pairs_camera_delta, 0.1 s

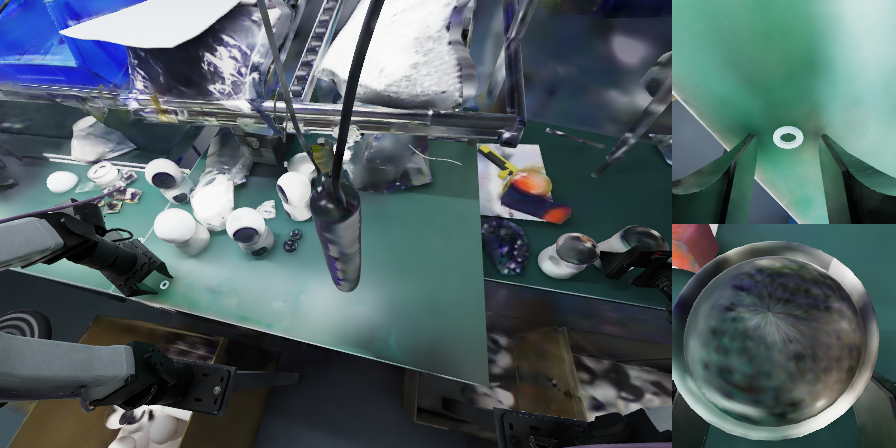R 700 76 619, 13 -65 75, 99 5 -13, 87. L -432 141 625, -2 42 91, 60 -72 35, 43. Camera 695, -11 -51 -86

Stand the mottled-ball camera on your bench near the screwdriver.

R: position x=+1 y=-2 z=+9 rotation rx=-0.9 ry=+0.9 rz=+1.1 | L: position x=+2 y=+4 z=+4 rotation rx=-0.4 ry=+0.6 rz=+0.3 grip=-1
